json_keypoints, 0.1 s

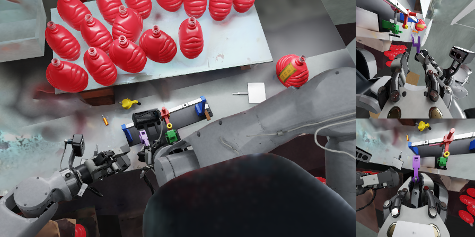R 356 69 242, 47 27 -84, 8 -96 -27, 17. L 358 136 249, 31 -88 -35, 29 -26 92, 36. Camera 163 35 1042, 31 -8 -95, -26 -97 0
{"right": {"points": [299.7, 36.5, 342.6, 354.8, 86.7, 246.7, 357.6, 51.4, 236.9]}, "left": {"points": [320.3, 242.2, 291.4, 366.0, 129.0, 275.1, 349.7, 143.6, 223.7]}}

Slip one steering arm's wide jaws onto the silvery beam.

{"right": {"points": [300.0, 41.3, 315.1, 361.0, 77.1, 217.6, 362.8, 57.6, 213.6]}, "left": {"points": [310.8, 271.4, 302.3, 357.5, 158.4, 286.4, 340.9, 173.3, 233.9]}}
